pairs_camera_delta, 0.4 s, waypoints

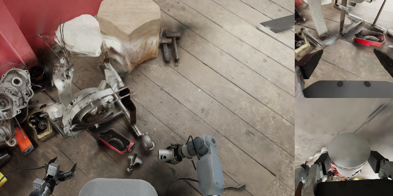R 104 323 1441, -59 35 73, -2 90 -44, 66. L -391 302 1258, 23 -46 86, 96 26 -12, 101. Camera 1500, 2 -44 -90

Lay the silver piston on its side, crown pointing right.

R: position x=+1 y=+1 z=+6 rotation rx=+0.6 ry=+0.1 rz=-0.2 grip=-41
